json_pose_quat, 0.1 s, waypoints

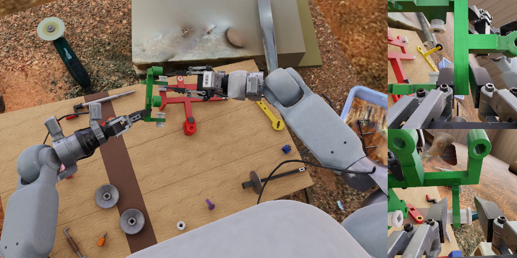R 520 -78 354, 48 87 -15, 83 -39 39, 33. L 468 1 331, 18 -98 -10, -47 -17 86, 15. Camera 101 9 1213, 30 -11 -95, -35 -94 0
{"right": {"position": [0.520, -0.078, 0.354], "rotation": [0.210, -0.561, -0.510, -0.617], "gripper": 0.033}, "left": {"position": [0.468, 0.001, 0.331], "rotation": [0.632, 0.730, -0.127, 0.230], "gripper": 0.015}}

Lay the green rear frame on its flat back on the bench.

{"right": {"position": [0.519, -0.078, 0.354], "rotation": [0.211, -0.559, -0.511, -0.618], "gripper": 0.032}, "left": {"position": [0.469, 0.002, 0.335], "rotation": [0.635, 0.727, -0.127, 0.230], "gripper": 0.000}}
